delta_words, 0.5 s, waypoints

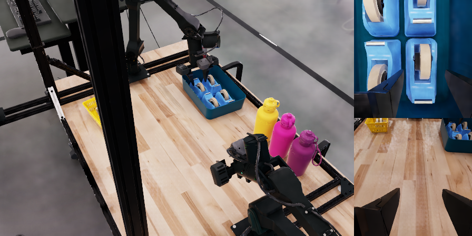R 149 826 657, -41 56 73, 87 -1 49, 51. L 92 918 1158, 14 95 -26, -90 1 -44, 53. Camera 981, 0 70 71, 100 0 0

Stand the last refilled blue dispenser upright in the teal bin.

R right 0 open 1 L right 24 up 114 away 5 tipaway 4 tipleft 2 close 1
